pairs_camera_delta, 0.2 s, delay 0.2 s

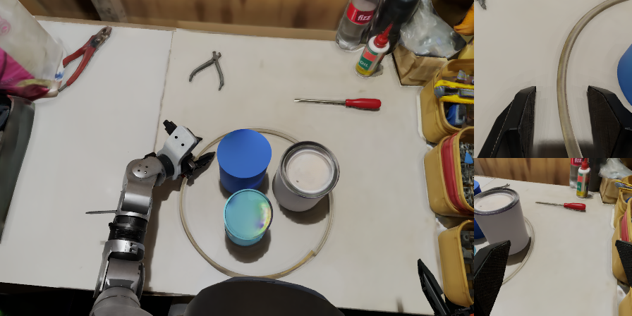R 311 149 510, -24 -81 54, 97 -21 11, 82. L -68 -25 765, 65 -35 68, 66 70 -26, 40. Camera 732, 0 -32 -95

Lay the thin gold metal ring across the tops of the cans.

L: position x=+0 y=+4 z=+14 rotation rx=+0.2 ry=-0.3 rz=+0.6 grip=-40
